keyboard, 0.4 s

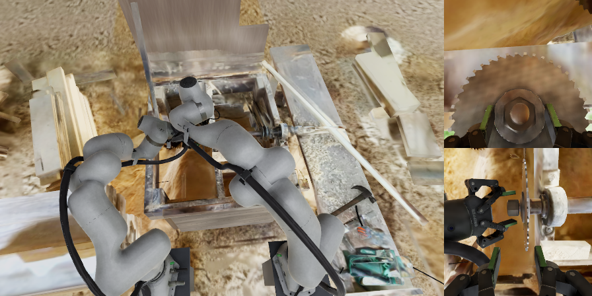R -137 1057 705, 0 100 4, 99 0 11, 50. L -151 1219 732, 75 65 8, -11 0 99, 70. Camera 1230, -1 87 49, 100 1 0

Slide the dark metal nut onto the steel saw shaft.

L> a18 r8 s2 x1
